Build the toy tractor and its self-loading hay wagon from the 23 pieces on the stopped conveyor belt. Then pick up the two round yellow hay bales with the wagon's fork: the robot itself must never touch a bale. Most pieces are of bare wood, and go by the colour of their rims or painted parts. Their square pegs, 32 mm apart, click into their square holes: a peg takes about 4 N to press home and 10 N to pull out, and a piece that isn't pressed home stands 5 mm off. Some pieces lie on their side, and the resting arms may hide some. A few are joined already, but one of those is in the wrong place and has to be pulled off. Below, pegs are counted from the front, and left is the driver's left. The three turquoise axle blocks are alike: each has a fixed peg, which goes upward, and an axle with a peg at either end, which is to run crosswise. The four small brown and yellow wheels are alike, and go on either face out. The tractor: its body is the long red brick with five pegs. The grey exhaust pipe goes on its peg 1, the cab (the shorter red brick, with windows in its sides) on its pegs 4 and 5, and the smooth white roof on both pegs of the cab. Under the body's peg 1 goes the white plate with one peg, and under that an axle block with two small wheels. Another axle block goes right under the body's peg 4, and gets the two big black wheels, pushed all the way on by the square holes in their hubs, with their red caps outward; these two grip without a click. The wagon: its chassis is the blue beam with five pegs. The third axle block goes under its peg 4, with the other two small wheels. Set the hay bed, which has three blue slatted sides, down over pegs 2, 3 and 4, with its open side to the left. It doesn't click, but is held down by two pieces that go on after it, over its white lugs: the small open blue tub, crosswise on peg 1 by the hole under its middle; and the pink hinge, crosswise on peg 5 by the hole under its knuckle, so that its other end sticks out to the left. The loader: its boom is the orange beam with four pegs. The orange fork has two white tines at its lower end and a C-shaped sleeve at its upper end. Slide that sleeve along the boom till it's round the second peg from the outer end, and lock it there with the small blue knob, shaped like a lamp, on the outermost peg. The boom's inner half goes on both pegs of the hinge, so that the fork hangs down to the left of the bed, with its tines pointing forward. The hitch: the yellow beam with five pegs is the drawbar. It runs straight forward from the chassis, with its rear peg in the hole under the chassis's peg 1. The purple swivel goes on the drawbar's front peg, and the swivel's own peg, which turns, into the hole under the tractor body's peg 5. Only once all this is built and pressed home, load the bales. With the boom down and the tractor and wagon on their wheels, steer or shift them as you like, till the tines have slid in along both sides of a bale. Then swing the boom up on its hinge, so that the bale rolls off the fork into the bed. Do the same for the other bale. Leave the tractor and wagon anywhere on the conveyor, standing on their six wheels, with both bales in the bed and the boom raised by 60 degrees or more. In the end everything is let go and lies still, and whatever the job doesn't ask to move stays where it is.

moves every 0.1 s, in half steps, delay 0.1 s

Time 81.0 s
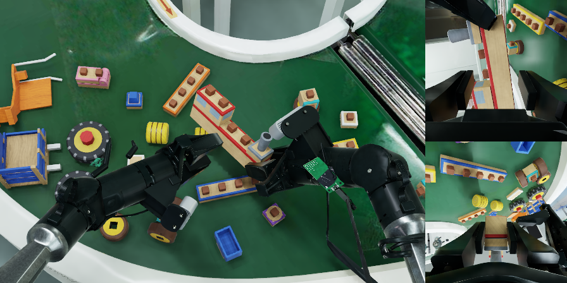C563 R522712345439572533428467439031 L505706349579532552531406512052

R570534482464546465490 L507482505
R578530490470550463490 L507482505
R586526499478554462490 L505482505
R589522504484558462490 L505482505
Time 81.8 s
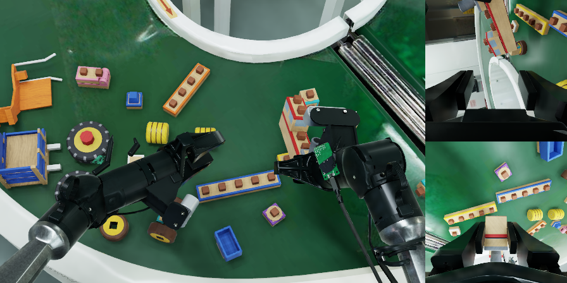C563 R544715343483593534402482500031 L506704350580531551530405511052

R600518528511562463490
R602522528512562461490
R603530524512562461490
R604538519514560458490
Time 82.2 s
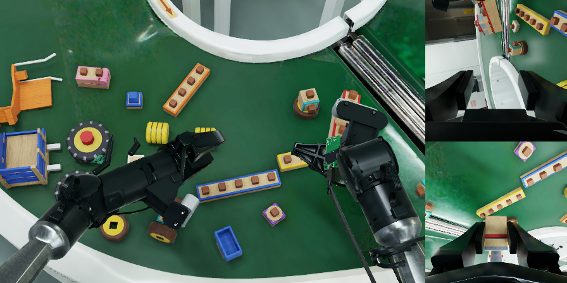C563 R556715346507592540407492535031 L507704350580531551529405511052

R598546521517556456490
R593548526521550455490
R577548535528540456490
R563550540532530457490
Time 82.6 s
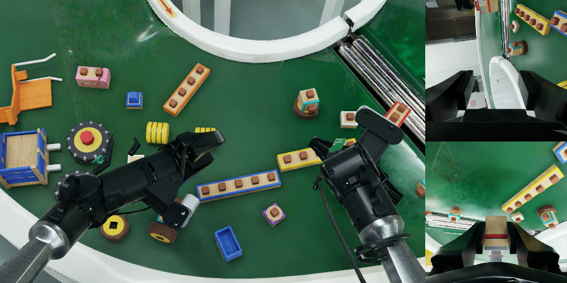C563 R568723347531587539423499564031 L507704350580531551529405511052

R548548537529518461490
R536544534525510464490
R530524526518500468490
R526504519510494469490
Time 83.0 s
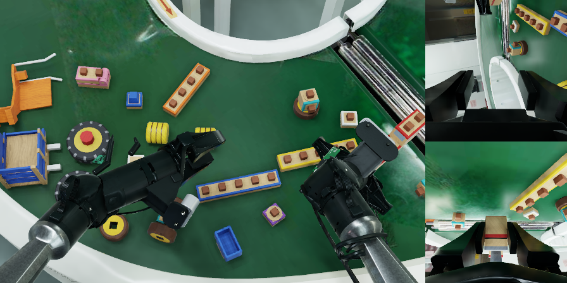C563 R571732351544579543435495576031 L507704350580531551529405511052

R526492515506492468490
R527488513502492469490
R527488511502490469490
R527488511502490469490
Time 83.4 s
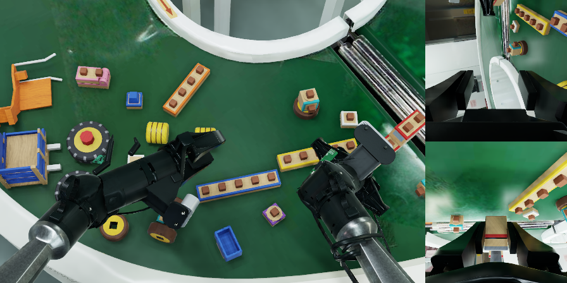C563 R571734352545578545435493576031 L507704350580531551529405511052

R527486511502492471490
R525486511503494475490
R522484510502494481490
R520484508503496485490
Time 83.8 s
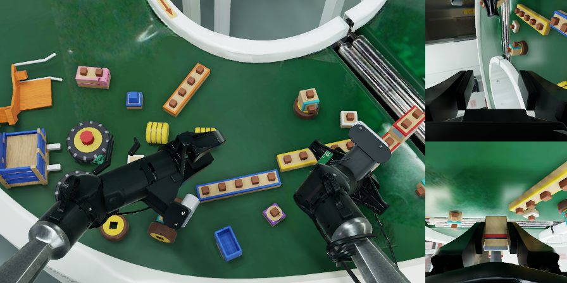C563 R572734353548574546432498574031 L507704350580531551529405511052

R515486505502498489490
R511488504503500493490
R506492501
R504496501
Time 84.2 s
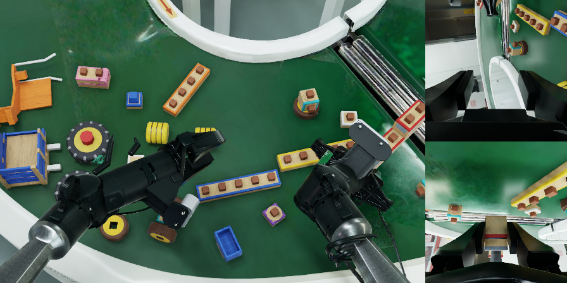C563 R574733353551571548431501573031 L507704350580531551529405511052

hold
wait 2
R501522494498502500490
R500546490
R498560490496502499490
